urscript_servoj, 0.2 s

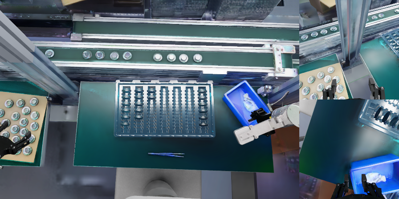R joints 125 76 -138 -118 12 9 69, 310 -297 101, -1 13 -99, 90 43 5, 28. L joints 82 35 -84 -125 -57 31 -49, 252 449 201, 75 -27 -61, -34 -94 0, 70. Camera 183 53 961, 23 1 -97, 3 -100 0
servoj([2.1874, 1.3232, -2.4027, -2.0550, 0.2070, 0.1594, 1.2001]) # right
rq_move(151) # right
servoj([1.4226, 0.6024, -1.4744, -2.1830, -0.9903, 0.5374, -0.8531]) # left
rq_move(0) # left

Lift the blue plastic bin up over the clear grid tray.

servoj([2.0842, 1.3561, -2.2864, -1.9808, 0.0958, -0.0478, 1.2629]) # right
rq_move(147) # right
